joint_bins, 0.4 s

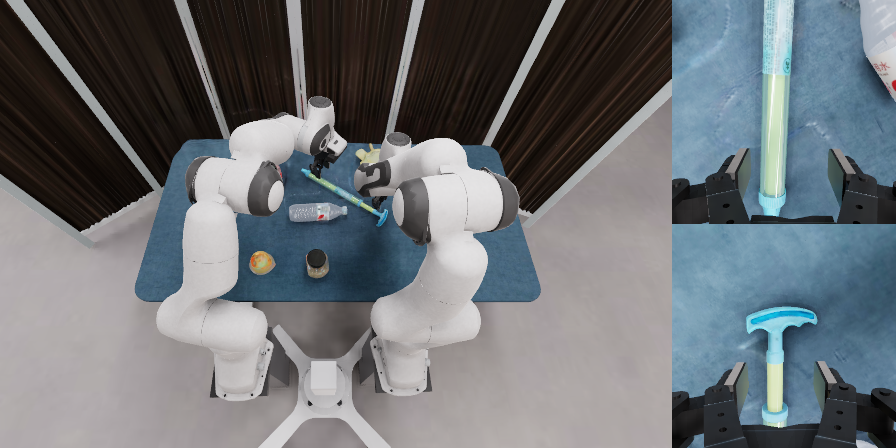R joints -2 9 5 -139 0 149 82, 491 -222 114, 0 2 -100, -82 57 1, 46. L joints -13 37 -11 -94 8 129 52, 636 -6 117, -1 -1 -100, -83 55 1, 52. Camera -193 -18 1162, 49 -3 -87, -2 -100 2

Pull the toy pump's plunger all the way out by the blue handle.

128 132 128 129 128 131 130 138 128 133 128 129 128 132 131 159
